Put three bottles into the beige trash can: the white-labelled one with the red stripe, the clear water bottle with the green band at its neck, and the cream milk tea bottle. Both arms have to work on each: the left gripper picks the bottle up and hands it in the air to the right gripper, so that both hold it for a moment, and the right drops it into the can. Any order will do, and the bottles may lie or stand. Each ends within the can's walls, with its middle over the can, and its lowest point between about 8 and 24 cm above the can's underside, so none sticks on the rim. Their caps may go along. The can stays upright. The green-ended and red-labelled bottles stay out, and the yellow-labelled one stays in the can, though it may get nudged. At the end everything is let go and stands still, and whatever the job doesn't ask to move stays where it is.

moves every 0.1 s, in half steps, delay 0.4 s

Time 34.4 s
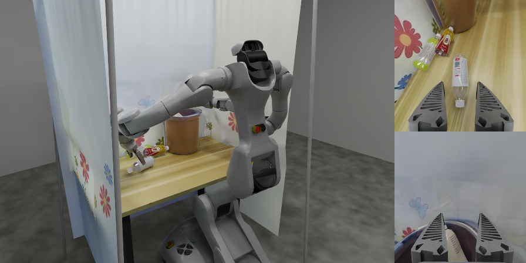C520 R477617740426508567567499574108e592629618 L413686639518589542578514438098e432582529 E500530

R535494466 L503520514500500500460
R519500482 L500510507500500500462
R507504493 L499504502500500500478
R503504499 L498504499499500502479
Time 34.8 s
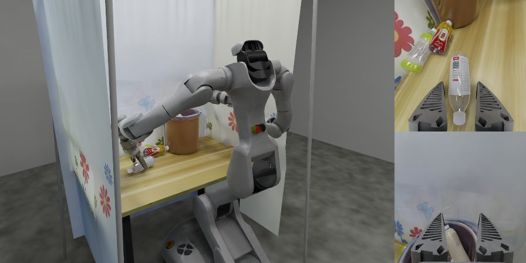C520 R488608731427508568568499573109e600631612 L415696643518589542577514438088e434588535 E500530

L499506497499498502479
L499506497
L499506494e498494503
L499504494e497494505
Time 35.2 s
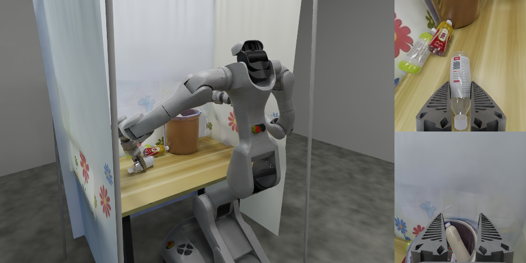C520 R491608728427508568568500573109e604631609 L415697645518589543577514438062e434589537 E500530

L498502496
L498504496
L499504494
L496486488
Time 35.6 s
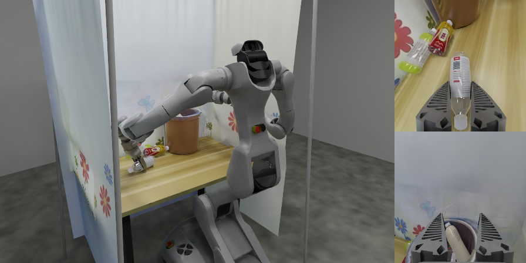C520 R491608728427509568568500573109e604631609 L415698645517589543578515439062e434588537 E500530

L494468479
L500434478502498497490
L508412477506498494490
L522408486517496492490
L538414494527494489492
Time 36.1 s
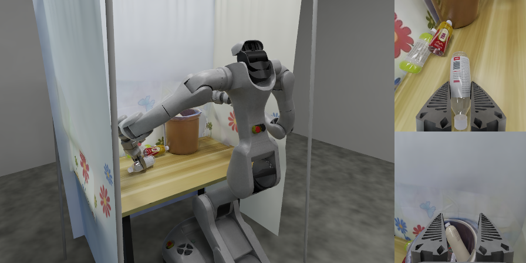C520 R491608728427509568568500573109e604631609 L415696644517589543578515439062e433587535 E500530

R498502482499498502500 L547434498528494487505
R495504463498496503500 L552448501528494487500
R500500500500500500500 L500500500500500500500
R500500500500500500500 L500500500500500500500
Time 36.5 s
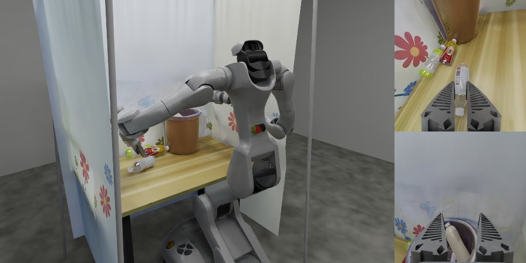C520 R491608728427509568568500573109e604631609 L418675644520582554580518443036e433580524 E500530

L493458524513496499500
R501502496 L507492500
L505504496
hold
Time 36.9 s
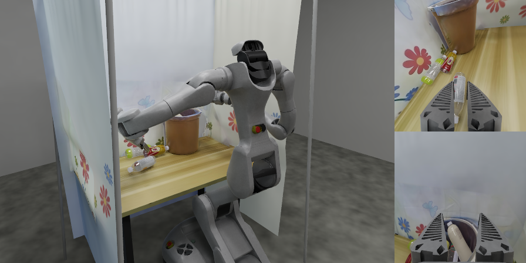C520 R491608725426509567567501574109e605631608 L423668645523574563582520447039e435577515 E500530

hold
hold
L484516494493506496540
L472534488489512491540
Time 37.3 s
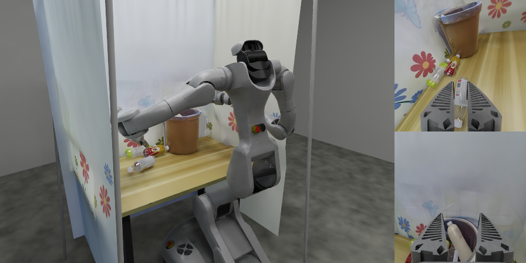C520 R491609725426509567567501574109e605631608 L423665646523572566583521448039e435577515 E500530

L462544496486518488540
L462556499484522487523
L468552515494512491511
L478552522
L495562511
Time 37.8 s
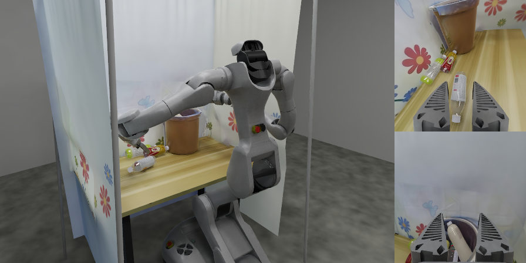C520 R491609725426509567567501574109e605631608 L420673642530575559580513442081e434580521 E500530

L502562511e504512555
L505550518e504506555
L501532524
L506522521502500501460
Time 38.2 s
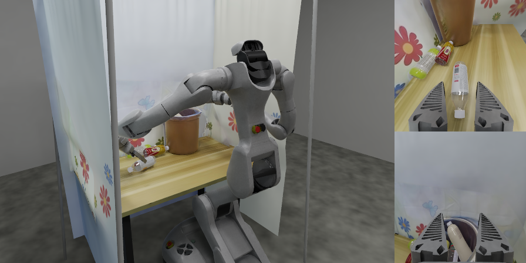C520 R491609725426509567567501574109e605631608 L415686642538576552576506436097e433586538 E500530

L509520516500502500460
L504510508500502500463
L505504503500502500476
L505506496497500501476
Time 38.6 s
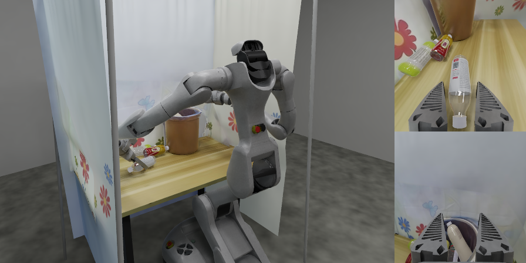C520 R491609725426509567567501574109e605631608 L415696644538576552576506436087e434588547 E500530

L505506496497500501476
L502506494
L499506494
L499506494
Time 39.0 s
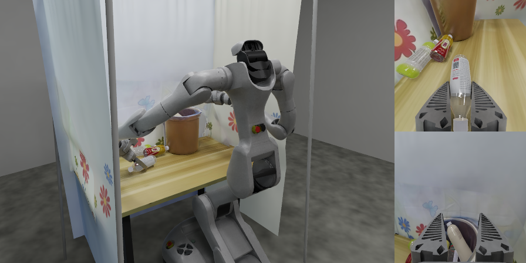C520 R491609725426509567567501574109e605631608 L416697647538576553576507435065e434589550 E500530

L501504496
L501504496
L501504496
L494488487
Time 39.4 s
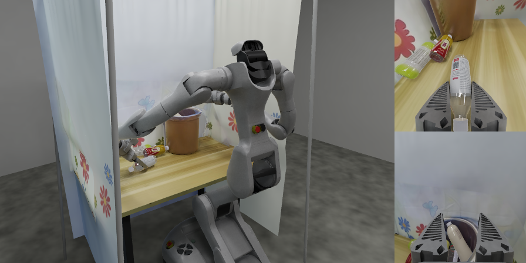C520 R491609725426509567567501574109e605631608 L416697647538576553576507435065e434589549 E500530

L489472476
L490436472503498499490
L497410469507498497490
R498502482498498503500 L516406477513494494490
R496504463496498507500 L535406490521490490490
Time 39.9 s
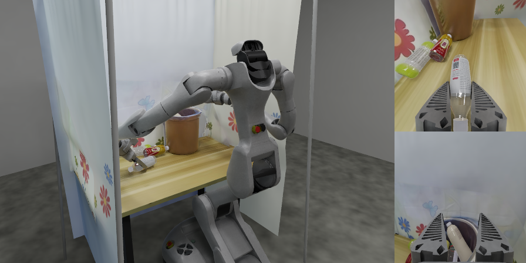C520 R491609725426509567567501574109e605631607 L416696645538576552576507435065e434588547 E500530

R489504433489494512500 L552420498526488491490
R484508408484490516500 L560430504527486489490e513468420
R480512396481488521500 L568442509528488487490
R478514392479486524500 L565444514528488490490
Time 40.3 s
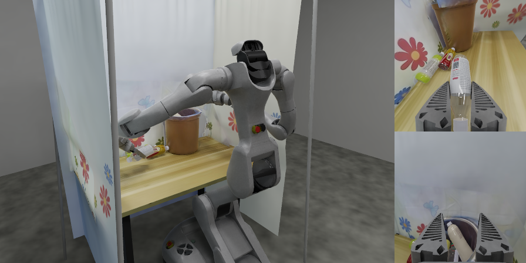C520 R491609723426508566567502574109e605631605 L416676644538569561579511439065e432582530 E500530

R479514395478486526500 L569444519529488488490
R478512399478486526500 L570446520530490487490e527524456
R477512401478486526500 L570444525530488487490e532540459
R476510402478486526500 L576448527530486484490
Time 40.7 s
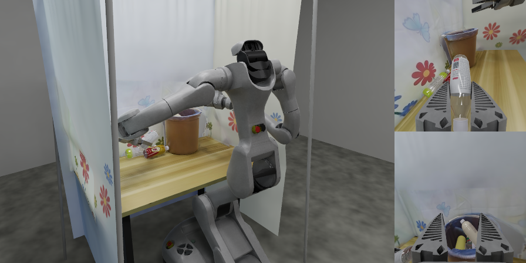C520 R488610705421505560560518578109e608631592 L426659648535550579586517451065e435578515 E500530

R472514402478486526500 L579440529532488485490
R467514401479486524500 L573426534532488488490
R460514409479488520500 L563414532529488488490
R456510418482490519500 L557408530529490488490
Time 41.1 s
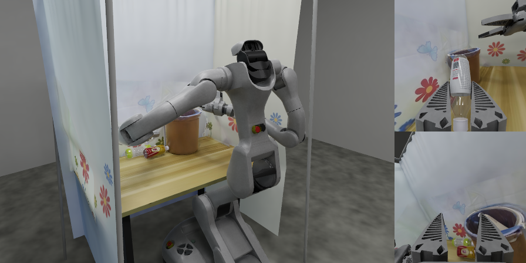C520 R484611685414498552546540579109e610628576 L437646654529528592591520465064e440582507 E500530

R459504449488494514500e474490471 L537426520520494492490e525534488
R464502478493498507500e470498487 L522446510513496494490e518520488
R477498492 L511474502505498496490
R491496496 L509488501
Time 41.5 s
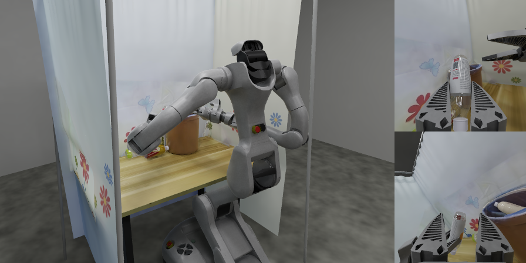C520 R476613665411490544531558576109e610624565 L449631660522505597596518478064e445589503 E500530

R497498498 L504492501
R497498498 L503494499
R497498498 L503494499
R497500498 L503494502
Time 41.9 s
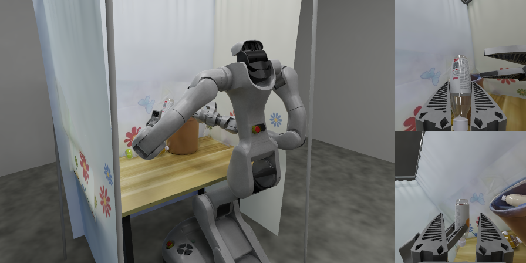C520 R471613661411487543526563573109e606623562 L453623662519497598597517482064e448593502 E500530

hold
hold
hold
hold
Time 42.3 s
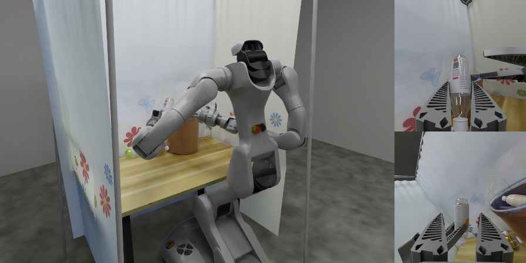C520 R471613660411487543526563573109e606623562 L453622662519496598597517481064e448593502 E500530

hold
R482496509500498500495
R463494516498498499495
R444490523498498499493
R433488528
R438488528
R445488526
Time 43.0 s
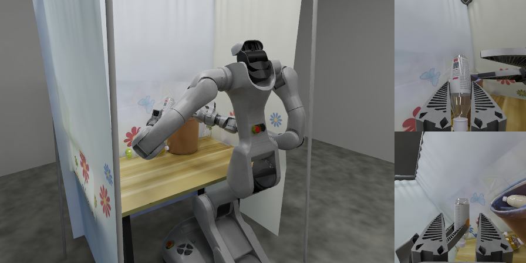C520 R468613662410488543526562573105e604624564 L453622662519496598597517482064e448593502 E500530

R460492517500500500495
R474494509500500500495
R488498504500498500490
R496502499500498500490
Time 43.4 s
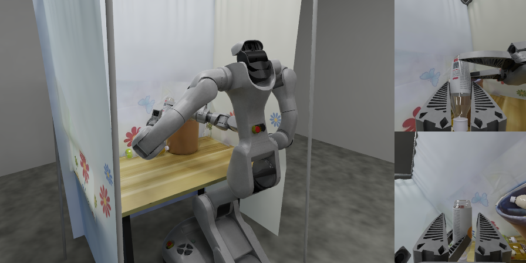C520 R456611667410488542526563573100e594627570 L453622662519496598597517482064e448593502 E500530

R498502499500500500490
R499502497499500502490
R501500498499500502490
R499500497500498500490
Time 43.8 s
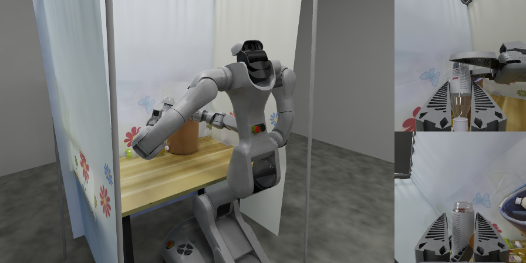C520 R452610669410488542526563573087e590627573 L453622662519496598597517482064e448593502 E500530

R498500496500498500490
R499498494500498500490
R499498494500498500490
R499498494499498502490
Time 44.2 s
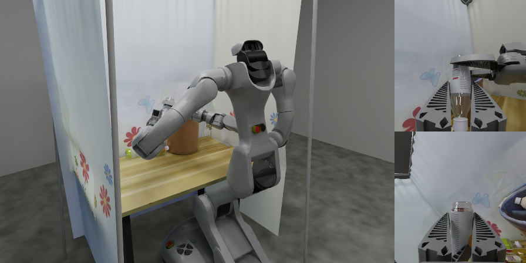C520 R452610670411488543527563573071e589627573 L453622662519496598597517482064e448593502 E500530

R499500494499498502490
R499500494500498500495
R499498494500498500495 L499502497499500502537
R499500494499498502495 L499502494500500500537
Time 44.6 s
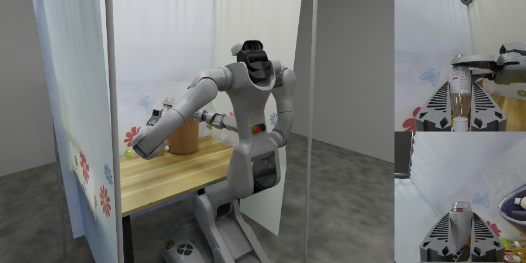C520 R452610670411488543527563573063e589627573 L453622662519496598597516482064e448593502 E500530

R499500494499498502505 L496502478500500500527
R500500500 L492502461502500501505
R503480509501502498500 L492510432
R505460518 L488516413
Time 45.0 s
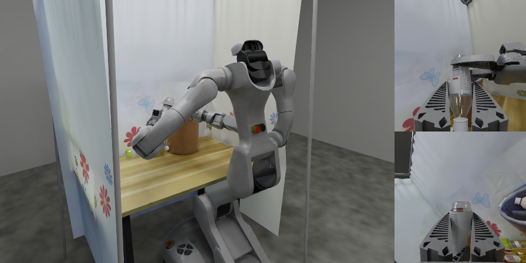C520 R452610669410488542526563573063e589628573 L453622662519497598597517482083e448592501 E500530

R514430540509506489500 L491530405
R522414558515510481500e484514557 L494536405
R531408573523512477500 L495532427
R534416583524514475500 L498526448
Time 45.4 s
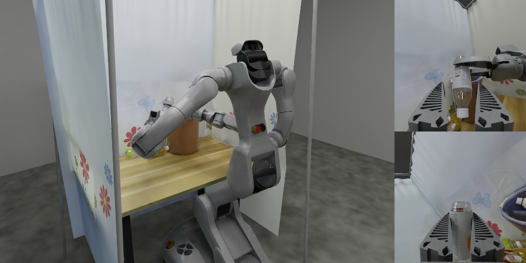C520 R452608669410488542526563573063e589628575 L450621653519495598597518483098e449589497 E500530

R537428589525516473500 L499512473e513502484
R538438590526516472500 L501506488e509504489
R543452598526516472500 L502504497
R545462602526514472500 L502506497
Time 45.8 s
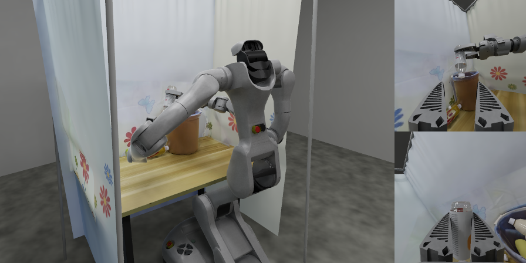C520 R457594682412496548540550577063e585630586 L448625638519496598597517482098e451584490 E500530

R549486607526516472500 L502506497
R549506610525516473500 L504504498
R544546596521514476500
R540572584519512479500
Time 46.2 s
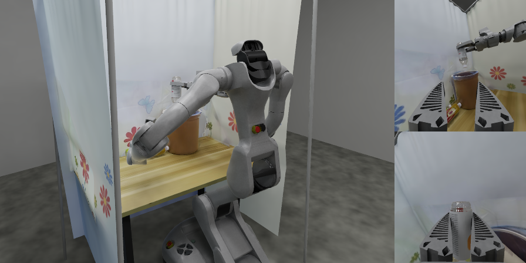C520 R464585701418505557556527579063e580630604 L448626636519495598597517482098e453584489 E500530

R526598555511506488500
R515614532
R508610513
R506598506
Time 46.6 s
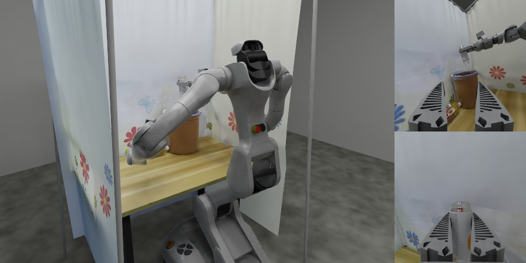C520 R474589721425509566566504575063e585629618 L448626635519496598597517482098e453584488 E500530

R503568499500500500537
R501546498500500500537
R501522498500500500521
R500508500
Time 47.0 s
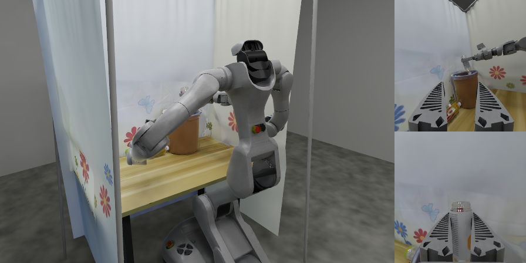C520 R476609728427509567568500574063e595630615 L448627635519496598597517482098e453584488 E500530

hold
hold
hold
hold
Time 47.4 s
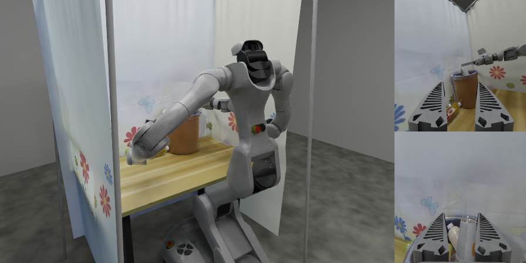C520 R477617728427510567568500574099e597631612 L448627635519496598597517482098e453584488 E500530

hold
hold
R512484486500500500511
R525468476500500500511
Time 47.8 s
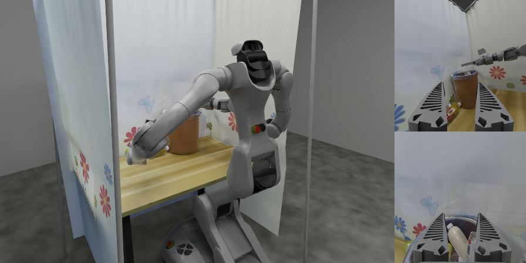C520 R477618728427510567568500574099e597631611 L448627635519496598597517482098e453584488 E500530

R553460461500500500505
R568462444
R575474434
R577482431
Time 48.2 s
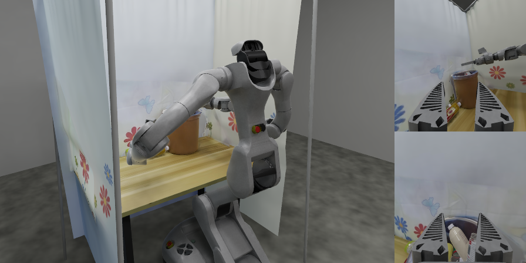C520 R478615726426509567567500574107e598631610 L448627635519496598597517482098e453584488 E500530

R580488431
R578492429
R560498439
R544500452
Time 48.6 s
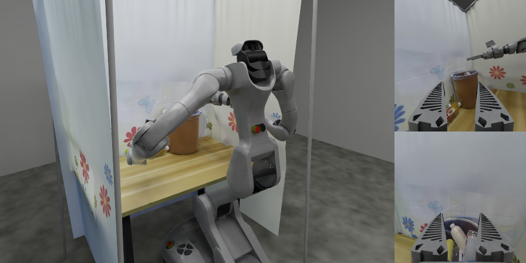C520 R491606715426508567567499574109e608631602 L448626635519496598597517482098e453584488 E500530

R524500475
R508500491
R503498499
R503496499
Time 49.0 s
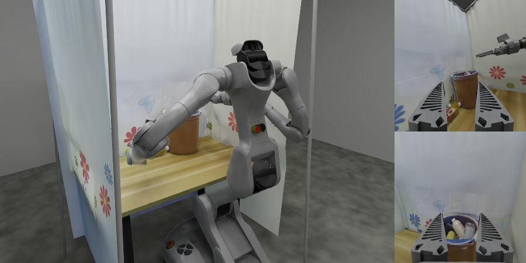C520 R504604703427509567568499574109e620628590 L448626635519496598597517482098e453584488 E500530

R501496498
R503496499
R501496498
hold
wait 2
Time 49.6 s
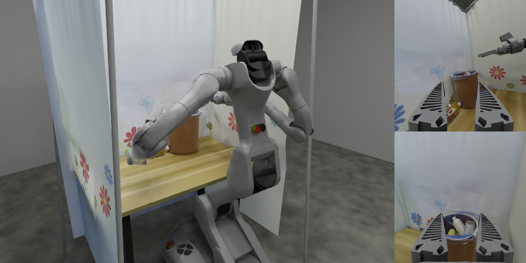C520 R506604701426510567567500574109e622627587 L448627635519496598597517482098e453584488 E500530

hold
hold
hold
hold
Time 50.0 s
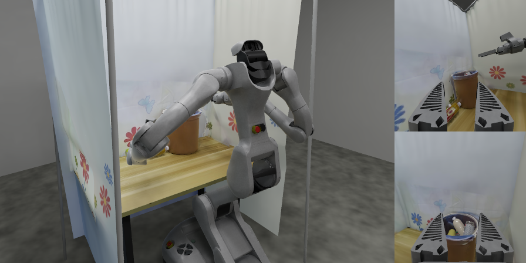C520 R506604701426509567567500574109e622627587 L448627635519496598597517482098e453584488 E500530

hold
hold
hold
hold
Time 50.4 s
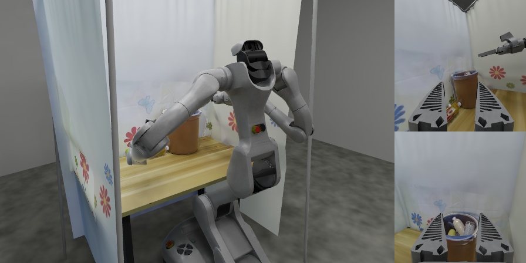C520 R506604701426509567567500574109e622627587 L448627635519496598597517482098e453584488 E500530

hold
hold
hold
hold
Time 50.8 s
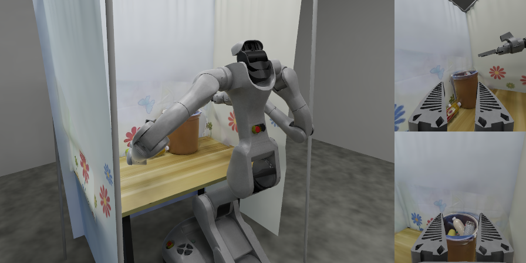C520 R506604701426509567567500574109e622627587 L448627635519496598597517482098e453584488 E500530

done
